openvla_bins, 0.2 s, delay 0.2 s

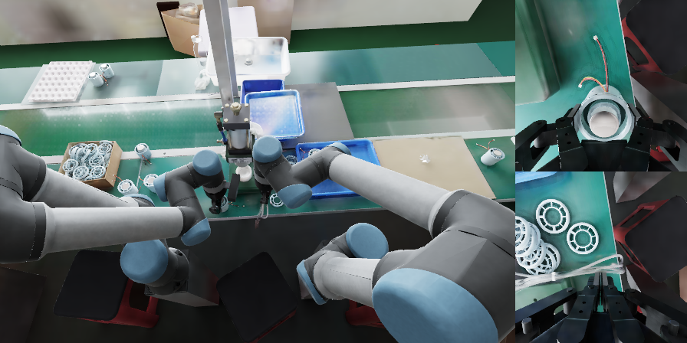R 30 85 919, 2 50 87, -14 86 -49, 1. L -140 116 974, 1 50 87, -15 86 -50, 51. Camera 945, -2 -50 -86

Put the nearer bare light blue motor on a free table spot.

144 127 146 128 122 119 167 128 129 130 128 129 127 34
